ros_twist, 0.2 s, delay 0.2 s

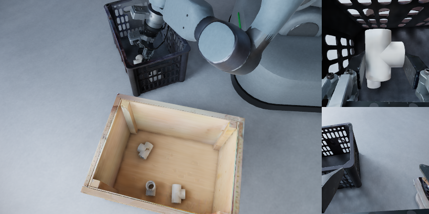R 302 -332 398, 79 21 -57, 27 -96 2, 101. L 442 126 134, 32 18 -93, 36 -93 -5, 46. Camera 306 713 862, 5 -45 -89, -100 -6 -2

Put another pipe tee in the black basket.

right_twist: {linear: {x: 0.000, y: 0.000, z: 0.000}, angular: {x: 0.00, y: 0.00, z: 0.00}}
right_gripper: {position: 0.101}
left_twist: {linear: {x: 0.006, y: 0.016, z: -0.069}, angular: {x: 0.02, y: -0.01, z: 0.02}}
left_gripper: {position: 0.036}
